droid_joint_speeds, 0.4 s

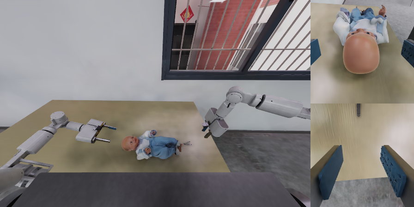R joints -1 50 -3 -89 92 83 -36, 402 -355 174, 1 8 -100, 100 -9 1, 44. L joints -110 -56 104 -76 -108 90 86, 400 320 168, -6 -94 -32, -100 4 6, 94. Torso joints 227. Base. Camera 56 -1 739, 77 1 -64, 0 -100 -1

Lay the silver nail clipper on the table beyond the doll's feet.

[0.03, -0.04, 0.02, -0.01, 0.02, 0.03, -0.02, 0.53, 0.00, 0.00, 0.00, 0.00, 0.00, 0.00, 0.00, 0.00, 0.000, 0.000, 0.000, -0.005]
